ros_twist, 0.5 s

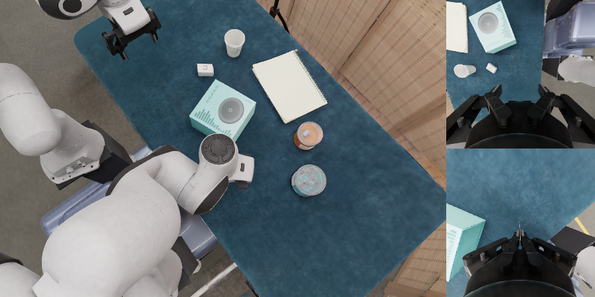R 319 -132 93, 0 0 -100, -68 -73 0, 3. L 328 258 300, 1 -1 -100, -100 -1 -1, 85. Camera 234 -263 968, 16 22 -96, 81 -58 0

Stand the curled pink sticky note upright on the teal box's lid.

right_twist: {linear: {x: -0.001, y: -0.002, z: 0.000}, angular: {x: 0.00, y: 0.00, z: 0.00}}
right_gripper: {position: 0.000}
left_twist: {linear: {x: 0.000, y: 0.000, z: 0.000}, angular: {x: 0.00, y: 0.00, z: 0.00}}
left_gripper: {position: 0.085}
